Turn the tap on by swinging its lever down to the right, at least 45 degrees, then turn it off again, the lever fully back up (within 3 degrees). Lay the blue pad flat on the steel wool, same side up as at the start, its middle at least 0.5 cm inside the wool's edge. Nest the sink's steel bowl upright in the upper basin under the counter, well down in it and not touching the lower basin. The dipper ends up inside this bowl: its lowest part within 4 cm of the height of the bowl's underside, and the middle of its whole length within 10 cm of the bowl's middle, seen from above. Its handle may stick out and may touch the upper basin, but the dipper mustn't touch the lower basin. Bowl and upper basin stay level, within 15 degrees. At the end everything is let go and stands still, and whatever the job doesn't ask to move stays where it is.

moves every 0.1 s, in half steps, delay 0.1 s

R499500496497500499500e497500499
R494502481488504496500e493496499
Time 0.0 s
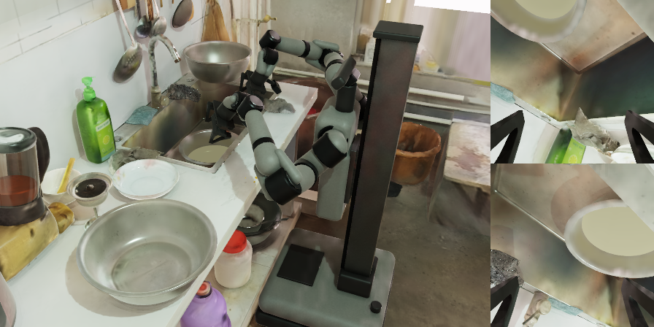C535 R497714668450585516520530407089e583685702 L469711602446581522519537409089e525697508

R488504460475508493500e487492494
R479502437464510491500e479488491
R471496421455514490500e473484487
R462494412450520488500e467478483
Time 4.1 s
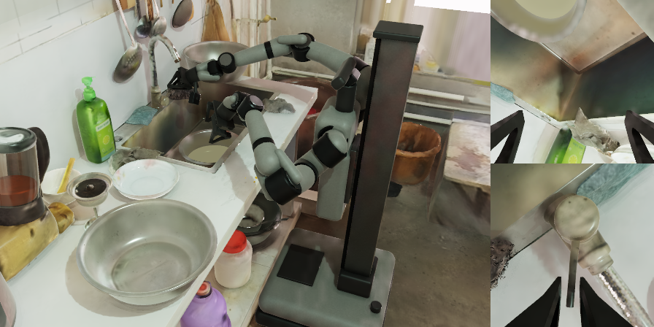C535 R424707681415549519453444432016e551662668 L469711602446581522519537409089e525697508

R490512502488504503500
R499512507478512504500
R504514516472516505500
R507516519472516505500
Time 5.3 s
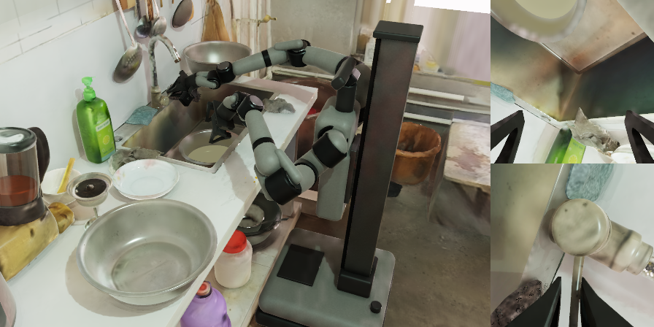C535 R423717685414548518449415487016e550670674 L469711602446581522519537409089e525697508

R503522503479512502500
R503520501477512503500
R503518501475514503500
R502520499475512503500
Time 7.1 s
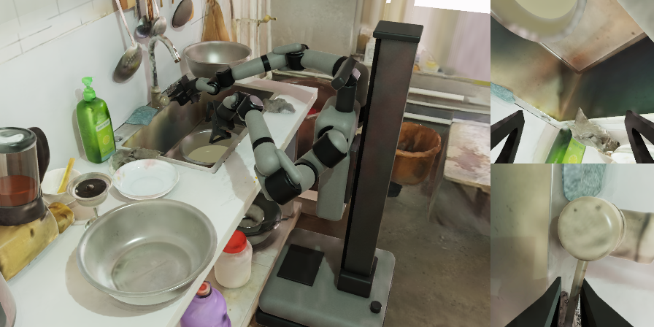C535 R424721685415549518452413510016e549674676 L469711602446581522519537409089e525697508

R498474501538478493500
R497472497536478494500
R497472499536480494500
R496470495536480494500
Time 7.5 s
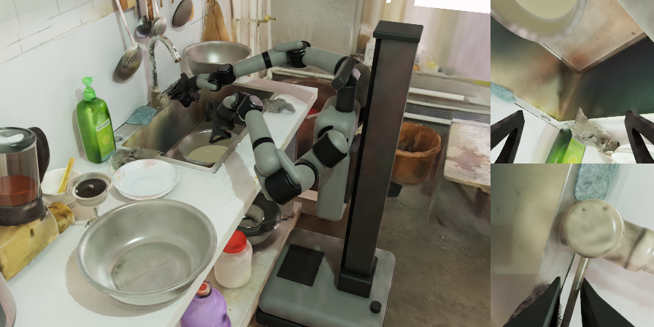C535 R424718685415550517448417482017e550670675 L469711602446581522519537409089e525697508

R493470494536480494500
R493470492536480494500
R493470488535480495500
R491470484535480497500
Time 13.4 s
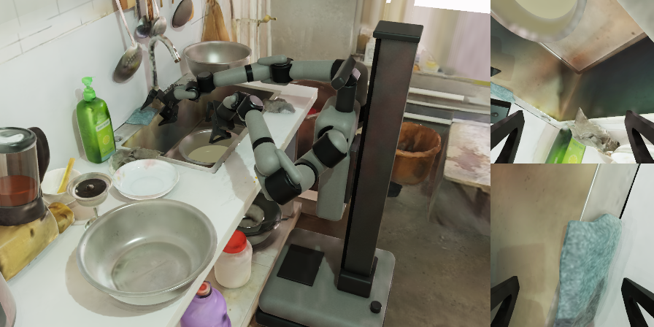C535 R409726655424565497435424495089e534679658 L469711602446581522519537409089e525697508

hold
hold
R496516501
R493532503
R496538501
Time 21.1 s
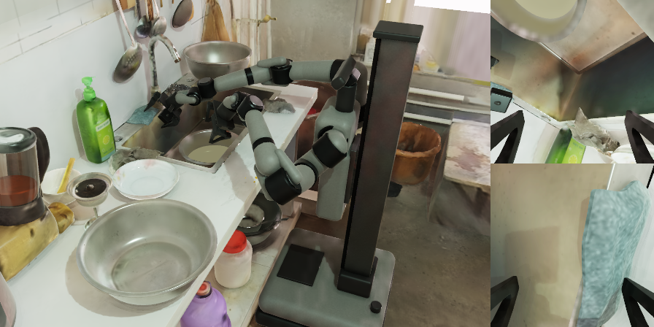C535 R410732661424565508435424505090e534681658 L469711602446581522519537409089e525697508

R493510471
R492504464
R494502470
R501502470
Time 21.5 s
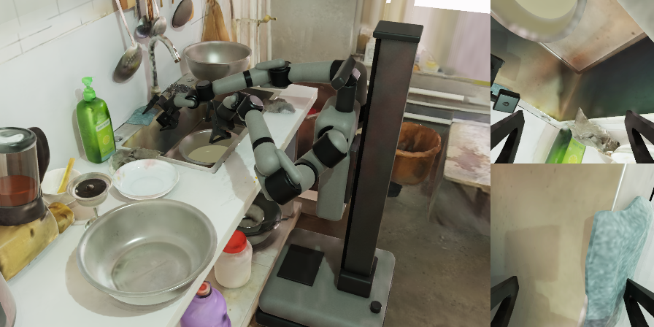C535 R409733657425565508435424505090e532682656 L469711602446581522519537409089e525697508

R506502476
R506500478
R504500483
R507500491
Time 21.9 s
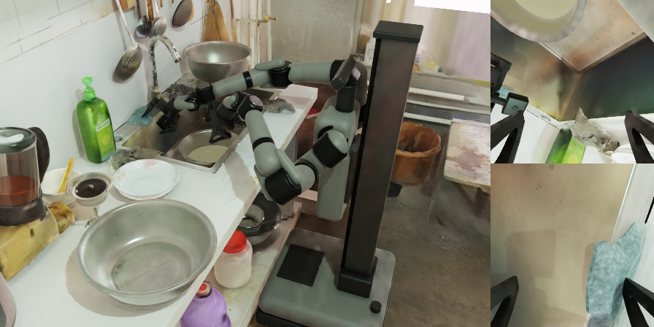C535 R410733652425565508435424505090e533682656 L469711602446581522519537409089e525697508

R510500494
R513500495
R510500498
R504500500
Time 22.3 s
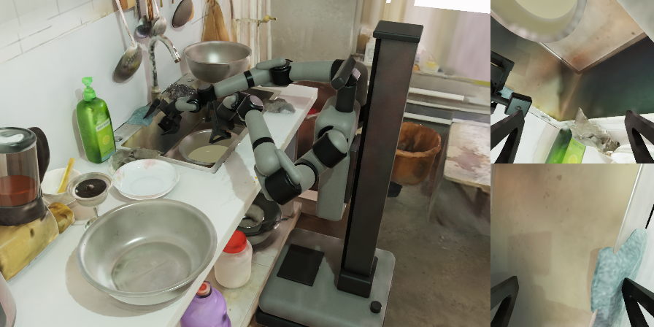C535 R412733650424565507435424505090e533681657 L469711602446581522519537409089e525697508

hold
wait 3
R495500504
R491500506
R488500507
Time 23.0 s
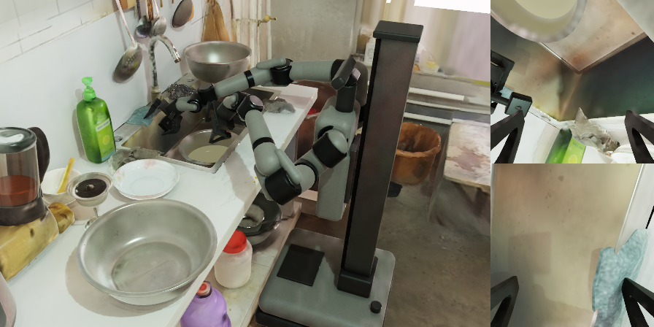C535 R411733651424565508435424505090e533681657 L469711602446581522519537409089e525697508

R489502504
R491496504
R493488505
R498484516
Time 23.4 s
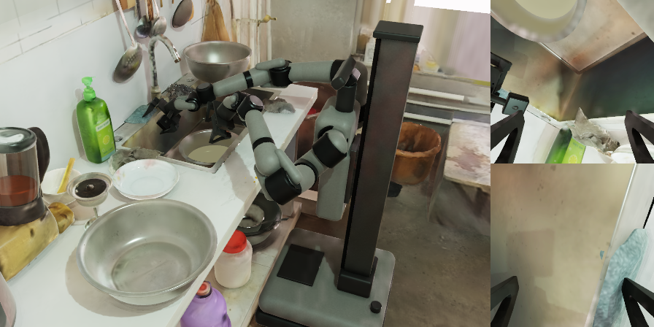C535 R410733653425565508435424506090e533681656 L469711602446581522519537409089e525697508

R501484523
R502484527
R502486527
R500492517
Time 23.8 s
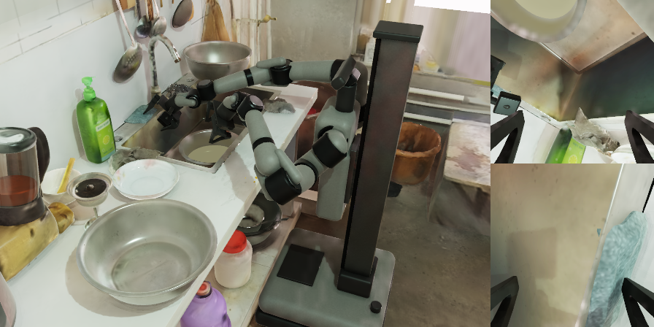C535 R410732657425565509435424506090e533681657 L469711602446581522519537409089e525697508

R500494511
R501494513
R502494516
R502494516
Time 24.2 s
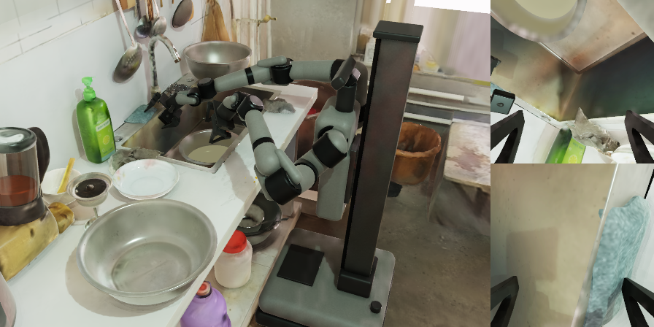C535 R411731660425565509435424506090e534680659 L469711602446581522519537409089e525697508

R500496506
R500496500
R499496496
R499494496
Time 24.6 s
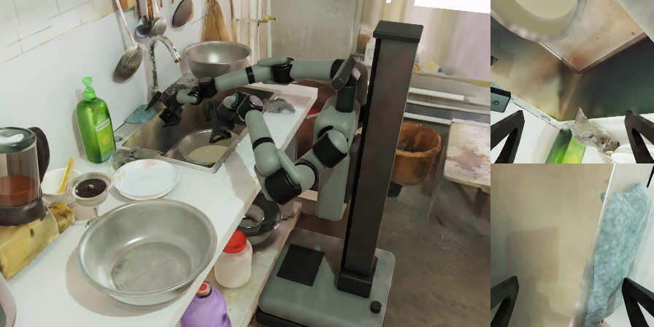C535 R411731661425565508435424506090e534680659 L469711602446581522519537409089e525697508

R497494499
R497494499
R499496498
R499496498
hold
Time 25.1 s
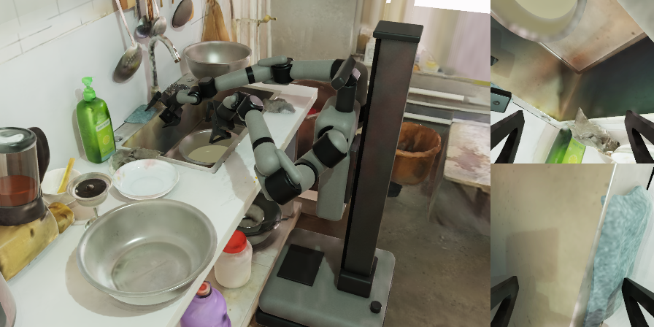C535 R411731661425565508435424505090e534680659 L469711602446581522519537409089e525697508

hold
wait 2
R488502498499500498500
R479504496500500494500
R488512481
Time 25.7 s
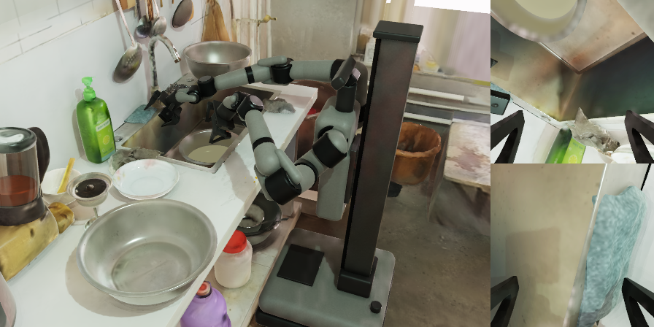C535 R410730661425566508434425506090e534680659 L469711602446581522519537409089e525697508

R506526465
R520524464499500503500
R524512469
R528506484501502504500
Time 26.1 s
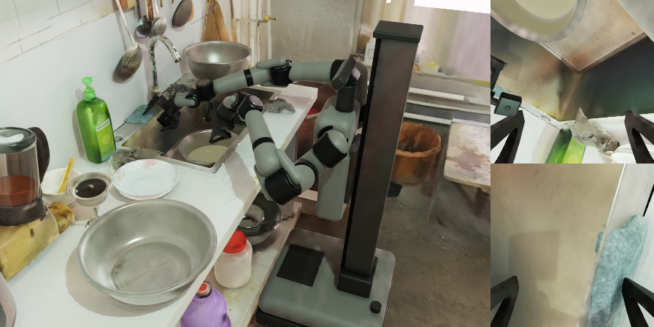C535 R411733654425566507434425506090e534680657 L469711602446581522519537409089e525697508

R527502487
R518506491
R511496500
R509490501
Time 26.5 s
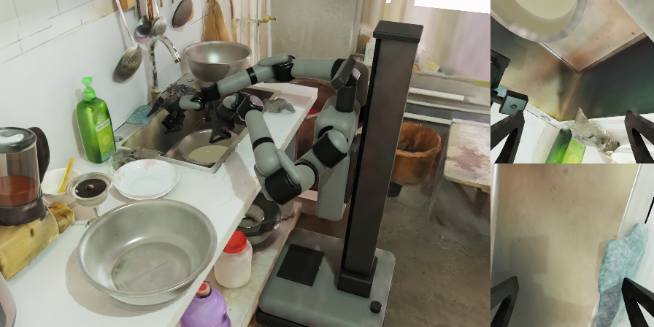C535 R415732652424565507435424505090e536678660 L469711602446581522519537409089e525697508

R501492502
R492498507
R488502507
R486504503
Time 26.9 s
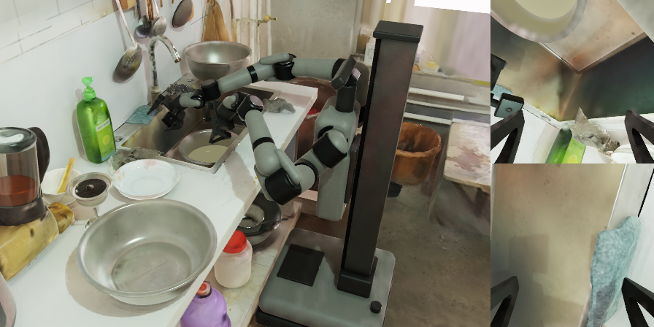C535 R414730654424565509436424506090e536678660 L469711602446581522519537409089e525697508

R488506496
R490506496
R495506498
R499506496
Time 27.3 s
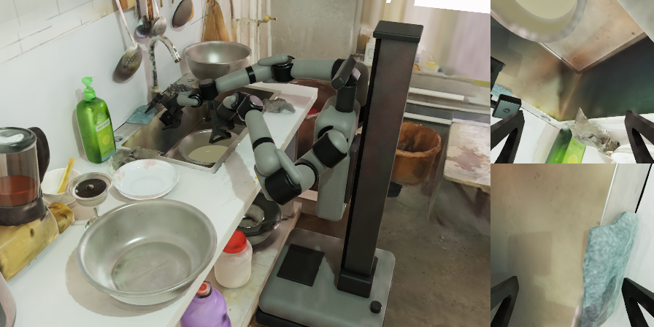C535 R412730655424565509436424506090e535679659 L469711602446581522519537409089e525697508

R500506494
R500506494
R500506494
R499504496
hold
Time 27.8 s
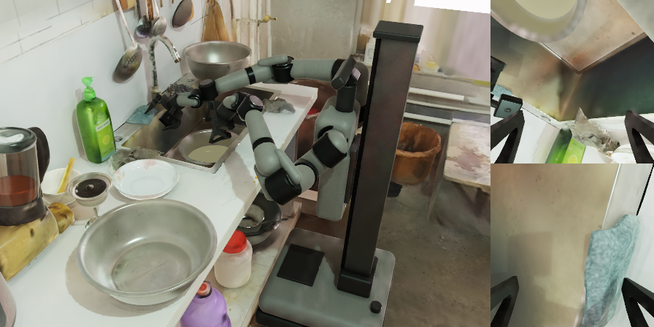C535 R412730654424565508435424505090e535679658 L469711602446581522519537409089e525697508

hold
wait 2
R496502517
R493504535499500496500
R495512541500502494500
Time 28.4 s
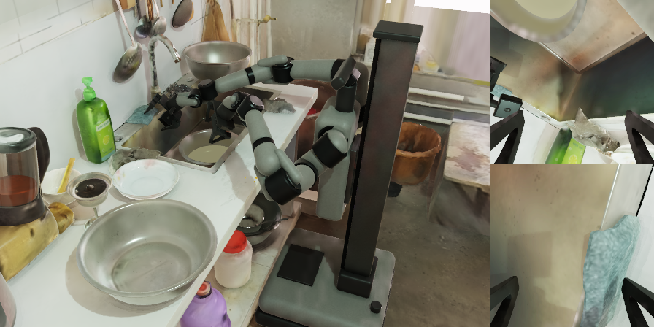C535 R411730655425565507435424505090e534679658 L469711602446581522519537409089e525697508

R497516529
R495516504
R492510497
R489504494
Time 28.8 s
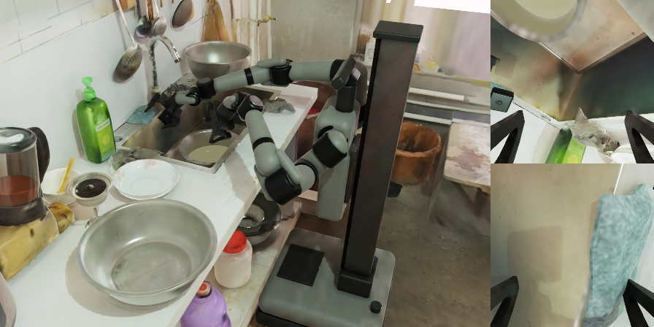C535 R410732661426567508434425506090e533681657 L469711602446581522519537409089e525697508

R486504491
R493506471
R500508451499500503500
R509504442
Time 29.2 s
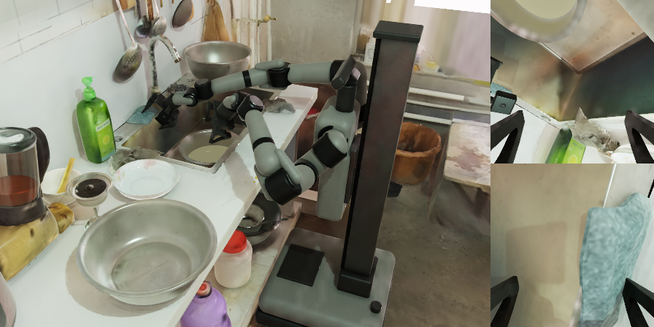C535 R408733658425566510434425507090e532682654 L469711602446581522519537409089e525697508

R514504443499496503500
R516504464
R517504489
R519504499
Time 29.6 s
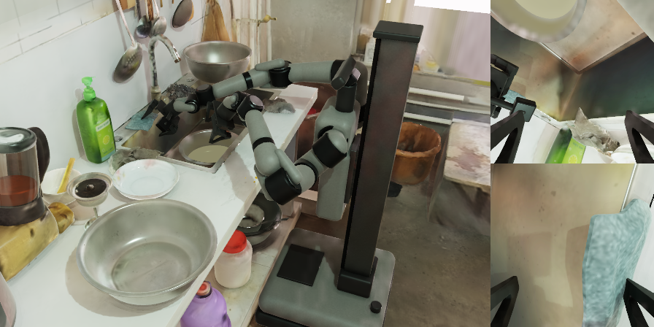C535 R410733647424565507435424505090e532681655 L469711602446581522519537409089e525697508

R518504497
R514504499
R510492503
R507480506
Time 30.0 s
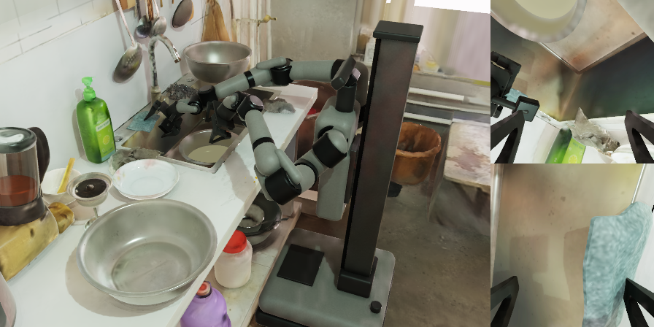C535 R412733646424565507435424505090e534680656 L469711602446581522519537409089e525697508

R505482507
R505492507
R505502507
R503504507
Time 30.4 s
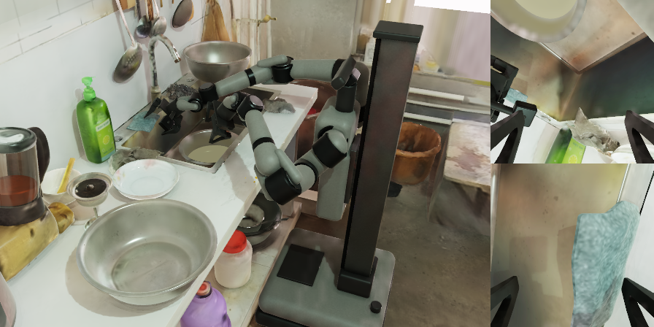C535 R413730645424565507436424505090e534678657 L469711602446581522519537409089e525697508

R504504509
R503502507
R503502507
hold
hold
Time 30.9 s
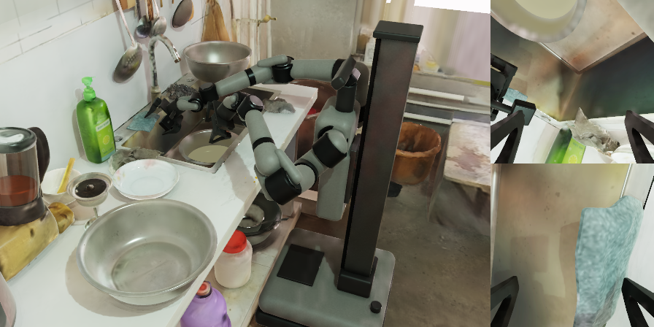C535 R413731646424565507435424506090e534678657 L469711602446581522519537409089e525697508

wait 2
R494496517501502508493
R487492533502504516493
R489494532503504512500
R506498515503506514490
